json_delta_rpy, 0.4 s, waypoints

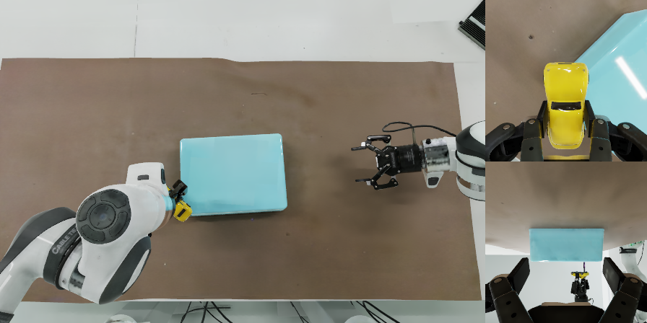R 559 -322 106, -6 86 -50, -100 -7 0, 88. L 444 178 171, 3 -2 -100, 76 -65 4, 44. Camera 454 4 867, 15 -1 -99, 1 -100 1

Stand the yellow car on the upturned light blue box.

{"right": {"position": {"x": -0.1, "y": -0.1, "z": 0.0}}, "left": {"position": {"x": 61.9, "y": -98.9, "z": -7.0}, "rotation": {"roll": 0.9, "pitch": 1.8, "yaw": 38.1}, "grip": 0.05}}
